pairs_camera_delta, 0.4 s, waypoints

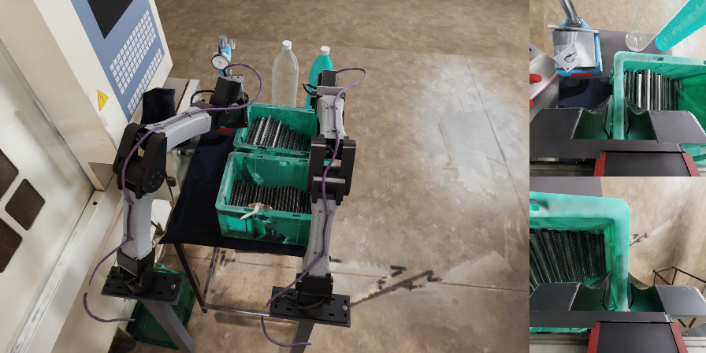R 218 -116 1143, 30 21 93, 95 1 -31, 28. L -71 -182 1168, 27 -25 93, 96 4 -27, 21. Camera 956, 0 -62 -79

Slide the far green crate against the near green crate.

R: position x=-23 y=+2 z=-25 rotation rx=-1.6 ry=-3.3 rz=-1.2 grip=-28 | L: position x=-26 y=+23 z=-12 rotation rx=-4.3 ry=-4.8 rz=+1.0 grip=-21
